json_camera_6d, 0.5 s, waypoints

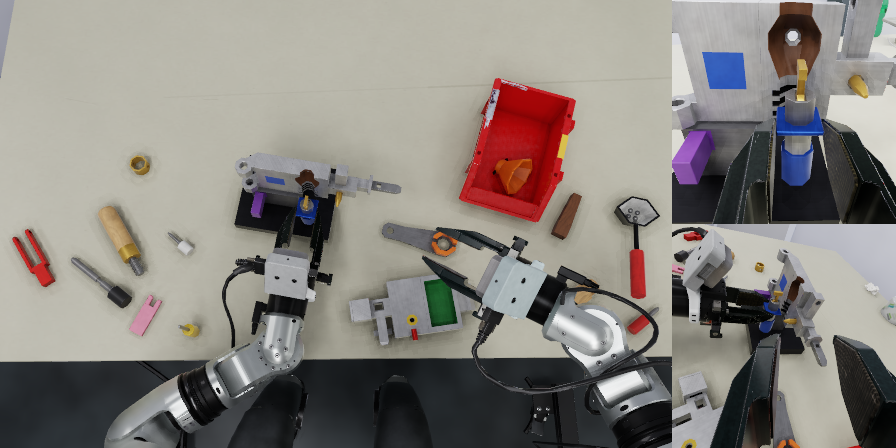R 111 25 637, -84 -43 34, 42 -90 -10, 30. L -40 -8 764, 18 -95 27, 98 18 -4, 26. Camera 823, 0 -26 -97
{"right": {"position": [0.111, 0.025, 0.637], "rotation": [-0.354, -0.056, -0.934, 0.419, -0.902, -0.104], "gripper": 0.030}, "left": {"position": [-0.040, -0.008, 0.764], "rotation": [0.012, -0.273, -0.962, 0.984, 0.176, -0.038], "gripper": 0.026}}

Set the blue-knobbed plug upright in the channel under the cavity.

{"right": {"position": [0.149, 0.022, 0.655], "rotation": [-0.095, -0.336, -0.937, 0.666, -0.721, 0.191], "gripper": 0.031}, "left": {"position": [-0.040, -0.008, 0.764], "rotation": [0.012, -0.273, -0.962, 0.984, 0.176, -0.037], "gripper": 0.012}}
